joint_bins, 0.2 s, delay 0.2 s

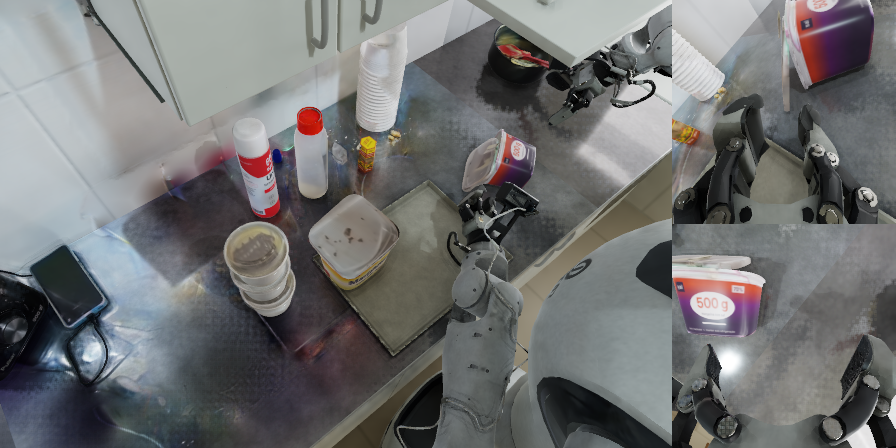R joints 33 17 -19 -103 -3 -35 63, 368 -481 139, 48 31 -82, 54 -84 0, 119. L joints 75 -90 -31 -96 112 -3 -18, 336 -229 64, 58 -80 -17, -77 -45 -46, 30. Camera 169 358 820, 37 -37 -85, -69 -72 1

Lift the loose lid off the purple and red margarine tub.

128 128 128 128 128 128 128 255 122 119 127 144 126 128 134 60
